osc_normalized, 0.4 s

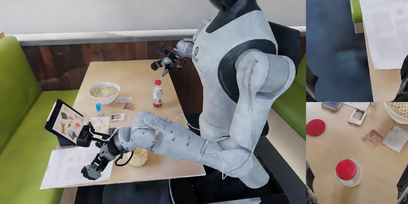R 247 -352 239, 80 38 -46, 43 -90 0, 120. L 554 252 198, 78 -10 -61, -12 -99 1, 120. Camera 385 732 767, -9 -82 -57, -99 11 0

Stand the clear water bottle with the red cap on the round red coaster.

[-0.146, 0.011, -0.053, 0.017, -0.056, 0.052, -1.00, 0.000, 0.000, 0.000, 0.000, 0.000, 0.000, -1.00]
